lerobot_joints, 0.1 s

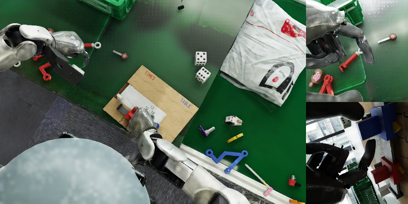R joints -49 -2 89 -80 83 37 -3, 319 18 56, 49 -24 -84, 23 96 -14, 30, tips 92 99 104, 39 143 134, 15 103 70, -4 109 76, -20 104 68. L joints -36 50 -36 -93 -23 -46 -6, 375 314 165, -26 -16 -95, -89 43 17, 39, tips 96 -102 97, 41 -150 135, 15 -102 70, -3 -112 70, -17 -107 70. Camera 141 -94 1157, 24 13 -96, 47 -88 0
{"right_j1.pos": -48.5, "right_j2.pos": -2.5, "right_j3.pos": 88.6, "right_j4.pos": -80.3, "right_j5.pos": 83.3, "right_j6.pos": 37.3, "right_j7.pos": -3.1, "right_grip.pos": 33, "right_thumb_x.pos": 92.4, "right_thumb_y.pos": 98.8, "right_thumb_z.pos": 103.9, "right_index_x.pos": 39.4, "right_index_y.pos": 143.0, "right_index_z.pos": 134.4, "right_middle_x.pos": 14.8, "right_middle_y.pos": 103.2, "right_middle_z.pos": 69.7, "right_ring_x.pos": -3.6, "right_ring_y.pos": 108.7, "right_ring_z.pos": 76.2, "right_little_x.pos": -19.6, "right_little_y.pos": 104.4, "right_little_z.pos": 68.1, "left_j1.pos": -35.5, "left_j2.pos": 50.2, "left_j3.pos": -36.3, "left_j4.pos": -93.0, "left_j5.pos": -22.7, "left_j6.pos": -45.8, "left_j7.pos": -5.7, "left_grip.pos": 44, "left_thumb_x.pos": 95.9, "left_thumb_y.pos": -102.4, "left_thumb_z.pos": 96.6, "left_index_x.pos": 40.9, "left_index_y.pos": -149.7, "left_index_z.pos": 134.6, "left_middle_x.pos": 15.2, "left_middle_y.pos": -101.6, "left_middle_z.pos": 70.0, "left_ring_x.pos": -2.6, "left_ring_y.pos": -112.0, "left_ring_z.pos": 70.2, "left_little_x.pos": -17.0, "left_little_y.pos": -107.0, "left_little_z.pos": 70.0}

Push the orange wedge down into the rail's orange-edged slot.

{"right_j1.pos": -49.4, "right_j2.pos": -2.9, "right_j3.pos": 87.9, "right_j4.pos": -85.1, "right_j5.pos": 82.8, "right_j6.pos": 41.9, "right_j7.pos": -3.4, "right_grip.pos": 38, "right_thumb_x.pos": 92.2, "right_thumb_y.pos": 99.3, "right_thumb_z.pos": 103.9, "right_index_x.pos": 39.4, "right_index_y.pos": 142.8, "right_index_z.pos": 134.4, "right_middle_x.pos": 14.8, "right_middle_y.pos": 103.2, "right_middle_z.pos": 69.7, "right_ring_x.pos": -3.6, "right_ring_y.pos": 108.7, "right_ring_z.pos": 76.2, "right_little_x.pos": -19.6, "right_little_y.pos": 104.4, "right_little_z.pos": 68.1, "left_j1.pos": -35.5, "left_j2.pos": 50.2, "left_j3.pos": -36.3, "left_j4.pos": -93.0, "left_j5.pos": -22.7, "left_j6.pos": -45.8, "left_j7.pos": -5.7, "left_grip.pos": 48, "left_thumb_x.pos": 95.9, "left_thumb_y.pos": -102.5, "left_thumb_z.pos": 96.6, "left_index_x.pos": 40.9, "left_index_y.pos": -149.7, "left_index_z.pos": 134.6, "left_middle_x.pos": 15.2, "left_middle_y.pos": -101.6, "left_middle_z.pos": 70.1, "left_ring_x.pos": -2.6, "left_ring_y.pos": -112.0, "left_ring_z.pos": 70.2, "left_little_x.pos": -17.0, "left_little_y.pos": -107.0, "left_little_z.pos": 70.0}
